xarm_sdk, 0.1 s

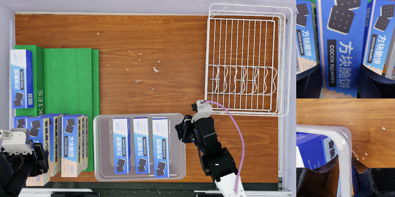R 337 -115 105, 44 38 -82, 3 -91 -40, 17. L 263 354 245, 46 6 -88, 5 -100 -4, 52. Camera 452 8 971, -2 0 -100, 2 -100 0
right.set_servo_cartesian([336.8, -115.4, 105.4, -153.6, -24.3, -9.5])
right.set_gripper_position(169)
left.set_servo_cartesian([262.7, 353.8, 244.9, -177.4, -27.7, 1.7])
left.set_gripper_position(520)

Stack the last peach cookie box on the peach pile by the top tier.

right.set_servo_cartesian([336.9, -115.4, 105.4, -153.6, -24.3, -9.6])
right.set_gripper_position(5)
left.set_servo_cartesian([262.9, 354.0, 241.2, -179.7, -28.5, 0.8])
left.set_gripper_position(114)
